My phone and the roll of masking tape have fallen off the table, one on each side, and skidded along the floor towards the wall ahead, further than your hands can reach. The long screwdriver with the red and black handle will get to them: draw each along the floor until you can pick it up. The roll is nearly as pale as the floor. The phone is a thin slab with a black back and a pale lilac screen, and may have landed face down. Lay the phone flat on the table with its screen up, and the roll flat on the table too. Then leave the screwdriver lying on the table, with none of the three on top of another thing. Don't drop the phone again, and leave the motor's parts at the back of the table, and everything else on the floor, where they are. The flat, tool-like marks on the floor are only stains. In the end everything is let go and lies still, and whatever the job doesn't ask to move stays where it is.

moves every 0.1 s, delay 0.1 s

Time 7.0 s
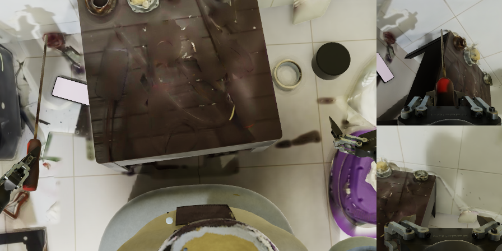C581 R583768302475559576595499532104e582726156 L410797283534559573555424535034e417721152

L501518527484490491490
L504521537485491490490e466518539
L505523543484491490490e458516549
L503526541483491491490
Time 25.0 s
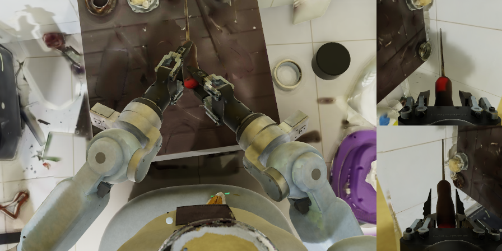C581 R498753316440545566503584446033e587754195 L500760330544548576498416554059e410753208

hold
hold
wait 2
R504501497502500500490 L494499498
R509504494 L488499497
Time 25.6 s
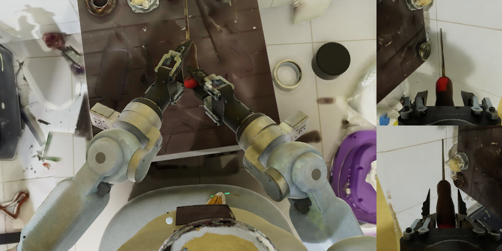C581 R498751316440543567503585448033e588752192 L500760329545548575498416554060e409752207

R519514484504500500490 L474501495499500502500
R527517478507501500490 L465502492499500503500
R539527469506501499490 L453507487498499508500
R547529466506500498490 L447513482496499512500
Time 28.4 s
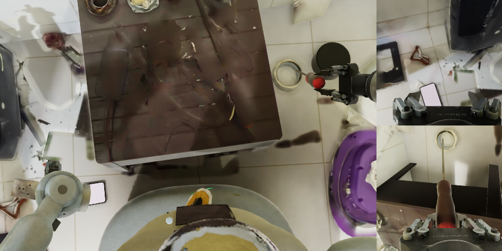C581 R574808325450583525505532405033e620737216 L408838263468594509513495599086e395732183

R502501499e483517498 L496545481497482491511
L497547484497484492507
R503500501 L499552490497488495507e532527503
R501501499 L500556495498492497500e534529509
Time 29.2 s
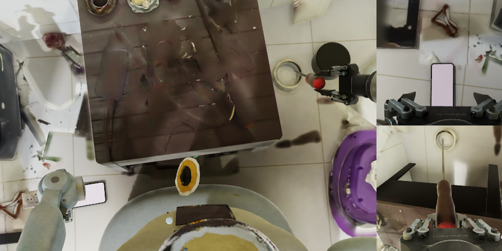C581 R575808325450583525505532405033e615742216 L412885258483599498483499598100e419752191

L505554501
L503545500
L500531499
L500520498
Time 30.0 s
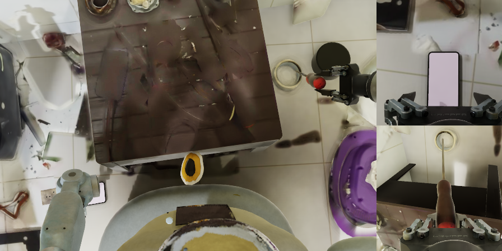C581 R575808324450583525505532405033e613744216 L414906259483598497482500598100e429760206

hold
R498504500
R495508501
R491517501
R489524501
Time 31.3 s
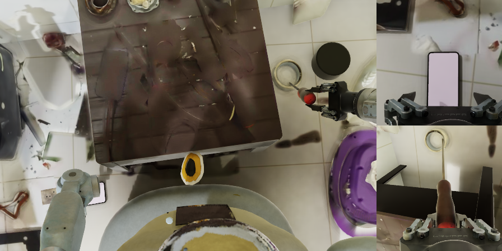C581 R572822315450583526504532405033e608746206 L414906259483598497482500598100e429760206

R505500456497500501490
R506501455e493490462
R506501454498501500490e490489461
R505501454498502500490
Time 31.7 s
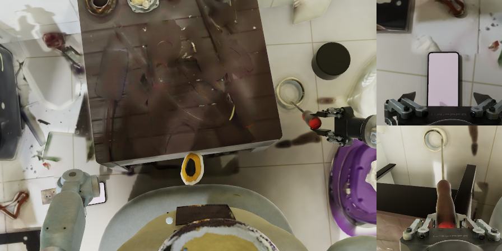C581 R575822298449583524503530405033e607741192 L414906259483598497482500598100e429760206

R505500453497501500490
R504500454
R505500454498501500490
R505500453497501501490
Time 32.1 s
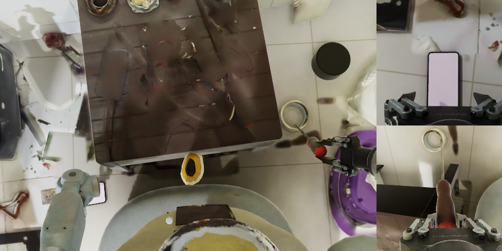C581 R578821281449583523502528404033e605734178 L414906259483598497482500598100e429760206

R505500454497501501490
R505501457
R503501467
R503501477498501500490
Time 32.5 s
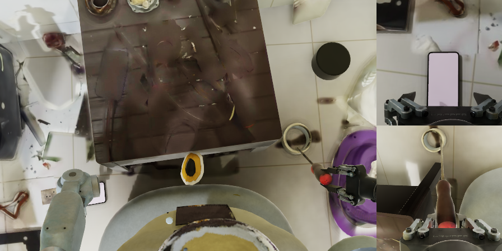C581 R580821265449583522501526404033e602727167 L414906259483598497482500598100e429760206

R501500489
R500500494
R500500497
R500501497
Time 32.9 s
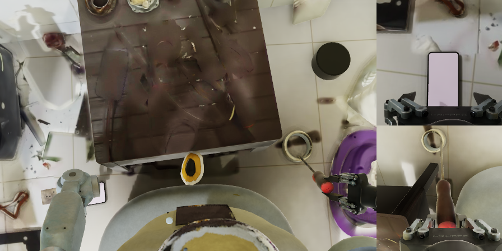C581 R580821263449583522500526403033e601725165 L414906259483598497482500598100e429760206

R500501497
R500501497
R500501497
R500501498
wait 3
L499503500
L499506500
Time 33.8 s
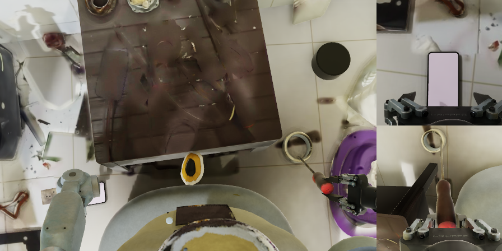C581 R580821263449583522500525403033e601724165 L414906259483598497483500598100e429761207

L500512499
L500518499
L499520498499500500494
L498520498499500500494
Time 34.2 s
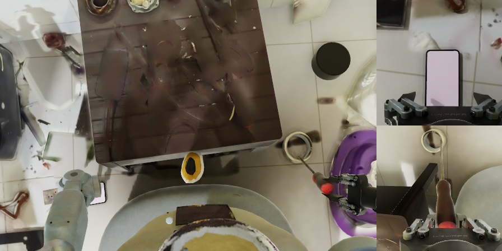C581 R580821263449583522500525403033e601724165 L414913259483598497483500599099e432762213

L498514498499500500494
L498509497
L498505498499500500460
L499502498500500500460
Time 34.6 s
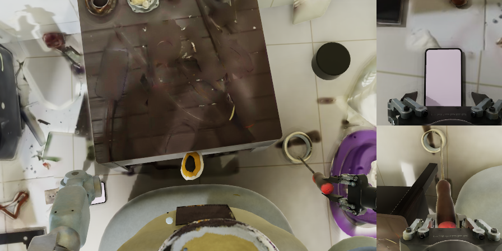C581 R580821263449583522500525403033e601724165 L414917259483598496483501599083e434763220

L500500500500500500460
L500500499500500500460
L500500499500500500460
L500500499500500500460
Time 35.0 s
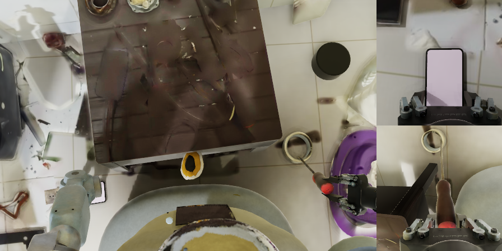C581 R580821263449583522500525403033e601724164 L414917259483598497483500599069e434763220

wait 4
R500494499 L500496500
R500489498501501500490 L500493500
R499480499504501500490 L498484501
R497473499507501500490 L497477502
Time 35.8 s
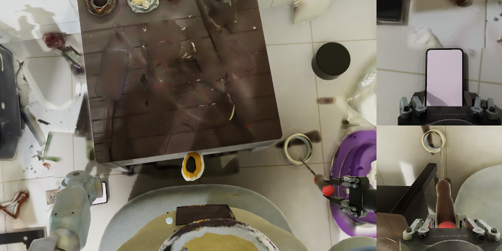C581 R580817261449583523499526404033e599721161 L415914258483598496483501599069e432762214

R496470500510498498490 L498466503
R495470500512496496490e493470479 L498457503
R494477502515494494490e494470481 L496448503
R492484501516491493490 L495443503
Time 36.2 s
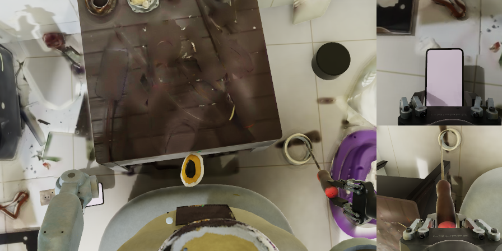C581 R579807261452580535506543410033e596712154 L414898257483598495483502599069e424757199

R490489503517490493490 L493438502
R491491506517490492490e509468491 L491435501
R489493502516489492490e514467494 L490434501
R488493501516489492490 L491434501
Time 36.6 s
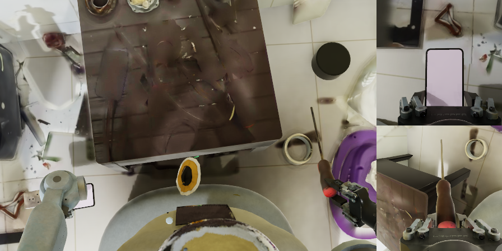C581 R577804262456575548525562426033e594703149 L410873255483598495483502598069e414748185

R488494502517489492490 L492440503502504500490e483477476
R488493504517490492490e503485497 L493446505502508500490e485479481
R490494503517490492490e514480501 L495456508501513501490
R490495501516489492490 L494463512501517502490
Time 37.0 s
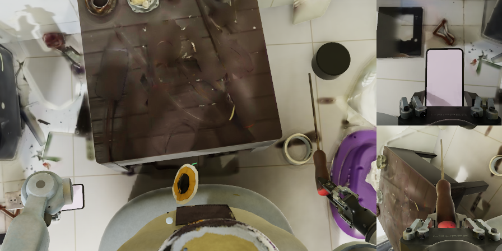C581 R574802264457568559542573446033e593698147 L408854255483598498491501600069e407740178

R491496501516489492490 L497470515502520502490
R492495503517489492490e515491505 L499475514502522502490
R492495503516490492490e515495506 L500478514501523502490
R491496501515489492490 L500477515501523502490
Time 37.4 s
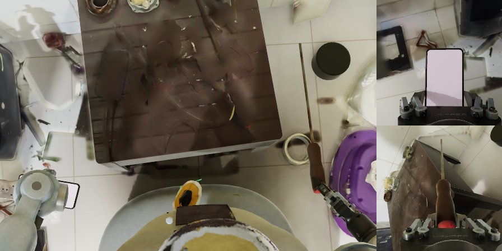C581 R570800265454557568560576477033e598695148 L406841261480598505524500597069e396730179

R490497507515488492490 L500477516501523501490
R490499514515487492490 L500477515501523501490
R488500524514486493490 L499477515502523502490
R488503529513485493490 L500477515502523502490
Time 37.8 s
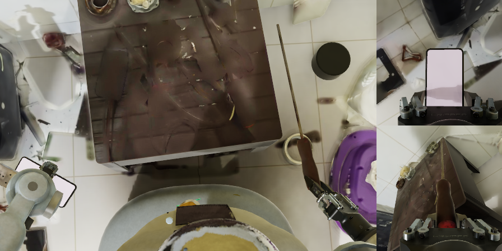C581 R566800269447548569570571505033e603699153 L406832267482597513555499583069e386721182

R487504536512483492490 L500477514501522502490e482476509
R486506539511482492490 L499477515501522502490e483475510
R485504542511482493490 L501477517502522502490
R485505542511482493490 L502478518502522502490
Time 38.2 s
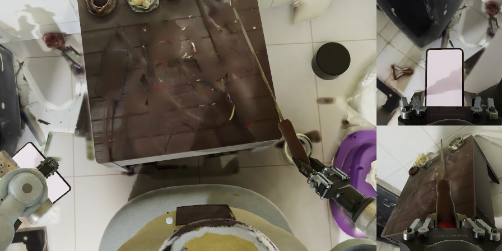C581 R560803283435544561573559534033e612712166 L406823272485597520579500561069e379712187

R486506542511482492490 L514482519501519501490
R486506542511482492490e516532546 L523485521500516501490
R486505541510482492490e512530548 L539490525499512500490
R487505542510482492490 L549494529499509499490
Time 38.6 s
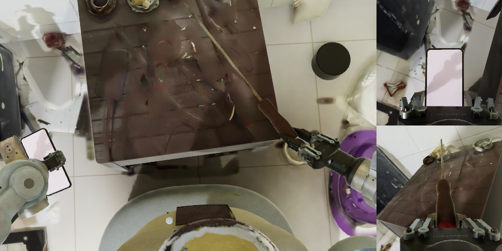C581 R554806296426544551567546558033e619723183 L413818278488597521590502543069e377711193

R487505543511482492490 L561496532499508498490
R487506543511483492490 L563497533499507498490
R487506542510483492490 L565498534499506498490e530548547
R487505542510482492490 L564499532499506498490e530539553
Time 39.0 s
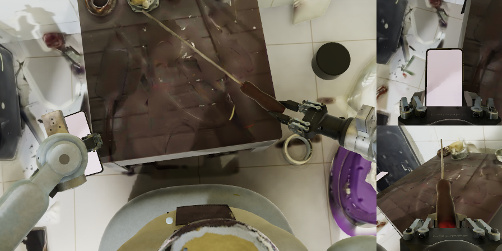C581 R547810313419548535551527582033e621734207 L439818291492598519595501532069e389735206

R488505543511482492490 L558501530499506499490
R488505544511483493490 L554503527498505499490
R488506541509484493490 L541507522498504499490e522515540
R489507539508486494490 L532510519499503499490e512504536
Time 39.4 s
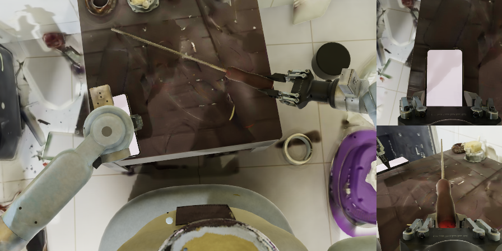C581 R541814328418553520529509595033e617740229 L461819301496599517597500524069e401747223

R490510533506489496490 L517514513
R492513528505492496490 L512517508
R495516522503496498490 L505516505e496494516
R495516518 L504513504e492490519
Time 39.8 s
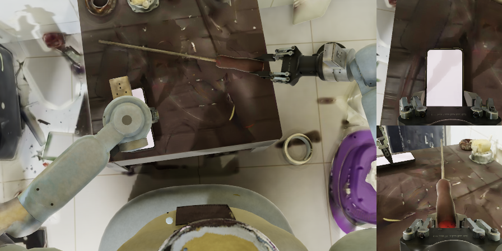C581 R537819339418556514517500599033e610744244 L467826305496599516597500524069e404748231

R497517512 L499508505
R497513510 L498506503
R499507508 L499503503e492490513
R499503506 L499500503e490487516
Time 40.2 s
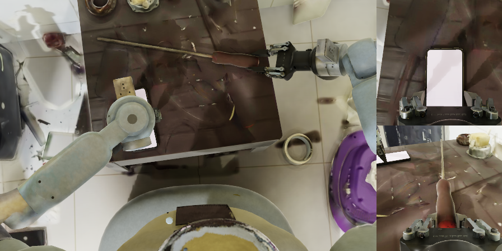C581 R535826342418556514517501599033e605745250 L468828305496599516597500524069e402746235

R500500504 L497499503
R499498503 L498499502
R499497503 L499500501
R499497503
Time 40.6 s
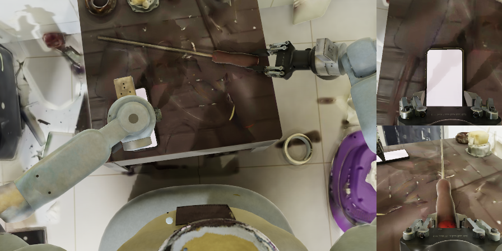C581 R535826343418556514517501599033e604746251 L467828306496599516597501523069e400744238

R499498502
hold
hold
hold
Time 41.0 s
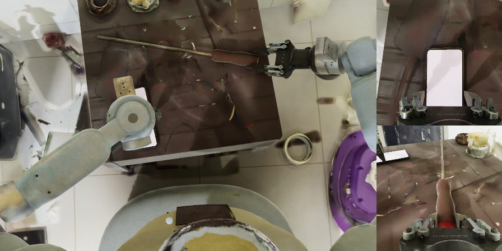C581 R535826343418556514517500599033e604746251 L467828306496599516597501523069e400744238

hold
R500499500500500499527 L500500500500500500524
R500500500500500499527 L500500500500500500524
R500500500500500500524 L500500500500500500521
R502502499500500500508 L500500499500500500507
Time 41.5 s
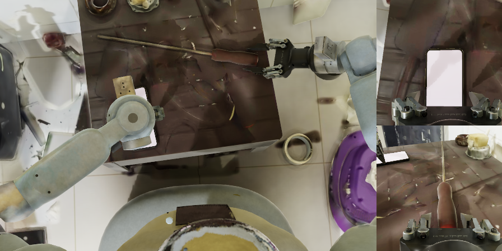C581 R535825344418556514517500599055e604746251 L467828306496599517597501523088e400744238

R502501499
hold
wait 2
R502495499 L501496500
R504491498 L500493500
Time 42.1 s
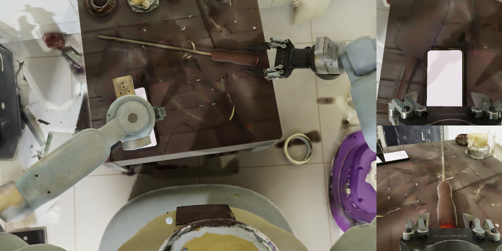C581 R535825343418556514517500599059e605745250 L467828306496599517597500523092e399743239

R510482494500501500500 L498485500
R513477490499502500500 L496478502502500500500e487485511
R518474485499506499500 L489470502506500501500e478478506
R520474481499509499500 L481467500508501502500
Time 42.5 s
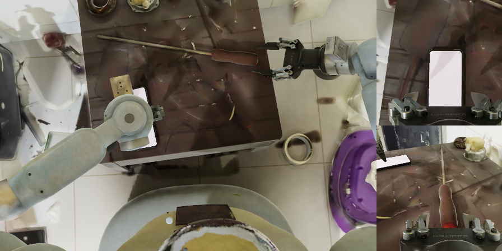C581 R541816341420557518522501597059e612742242 L464820306495598520597500524092e394738238

R522481474498513498500 L472468497511501502507
R521487472497517498500 L464469496513501503507
R520493468496519497500 L465475493512501503509
R520495468496520497500 L470480493512500502506
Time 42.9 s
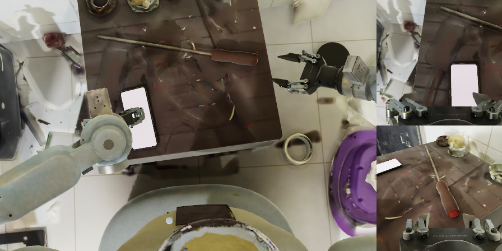C581 R552811333427560532543504590059e621736224 L452809305491594534597501523098e384729232

R520495467496520498500 L479488494508500501505
R521496467496520498500e498485443 L487493494504501501500
R522496468496520497500e491487444 L494496499
R522495470496521498500 L498499499
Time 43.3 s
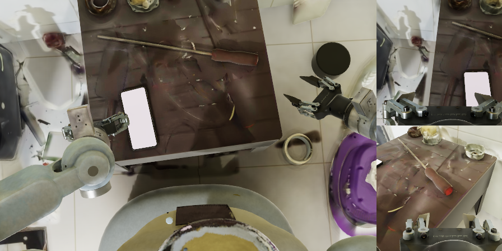C581 R562810321443566549569506572059e624728202 L444804303489589544597500523103e377720225

R522494470496521498500
R522495470496521498500
R522495470497521498500
R523495471496521497500
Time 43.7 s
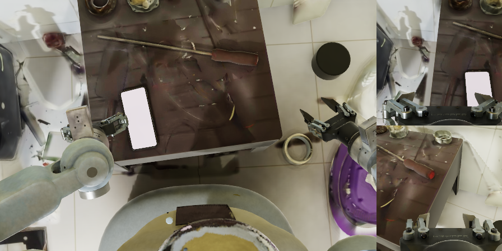C581 R575809308466571561590506543059e615724179 L444804303489589544597501523103e376719225

R523495471496522497500
R523493472497522498500e472489466
R522498471496521498500e475488472
R522500472496520497500
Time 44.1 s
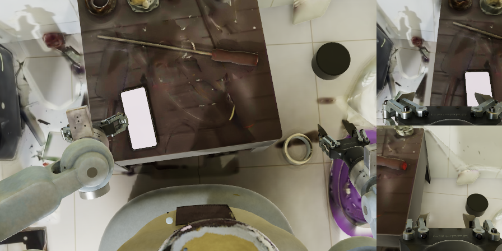C581 R586808297490576564599503512059e603721164 L444804303489589544597501522103e376719225

R517511476495518499500
R514521479494515500500e484505494
R510537484494512500500e496510505
R506549485493509500500 Le499496504
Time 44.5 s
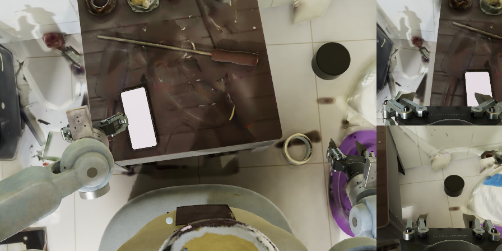C581 R592816288506581558599501489059e595724160 L444804303489589544597501522103e376719225

R502560487492507501493 Le498496505
R501564488492506502493
R501567490492506502492e502526524
R502567491492506502500e504525528
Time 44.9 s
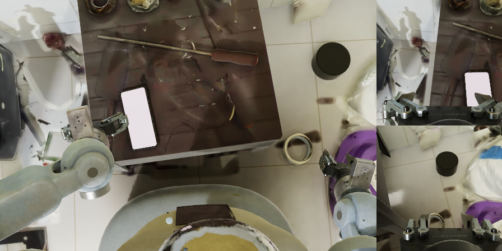C581 R593841284509587548598501479052e592733167 L444804303489589544597501523103e376718226

R502566496493503501500
R503565500495503500500
R502566505497502500500
R502566508
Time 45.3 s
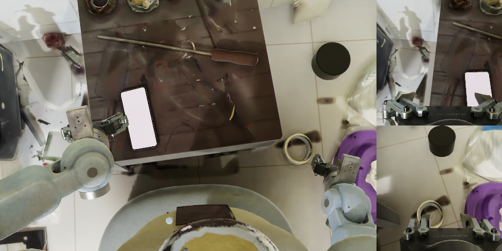C581 R593863284510590543597501476050e591743178 L444804303489589544597501522103e376718226

R504565509
R504563510
R503554508
R503545506
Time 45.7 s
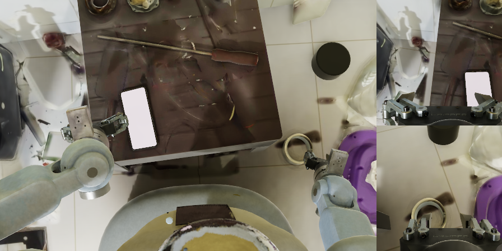C581 R594887290510590543597501475050e587754194 L444804303489589544597501523103e376718226

R502531503
R501521500
R500510499
R499504499
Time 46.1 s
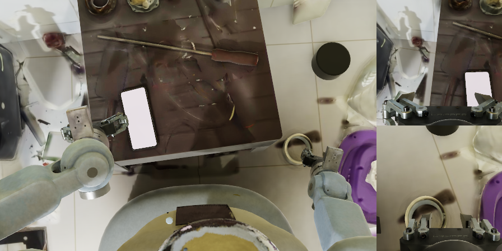C581 R595899292511590542597500475050e584758205 L444804303489589544597501523103e376718226

hold
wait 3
R499503500
R500506500
R501513500
